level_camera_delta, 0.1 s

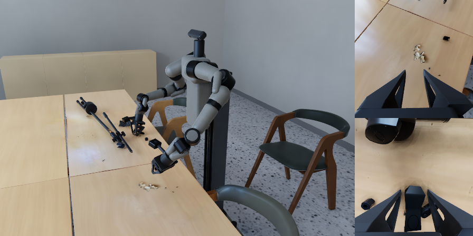R -282 814 1934, -23 96 -13, -53 -1 85, 60. L -91 695 1226, -49 77 41, 66 1 75, 40. Base. Camera 832, 0 34 94, 100 0 0

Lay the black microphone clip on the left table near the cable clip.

R500501502500500500489 L499500501500500500501 B500500500
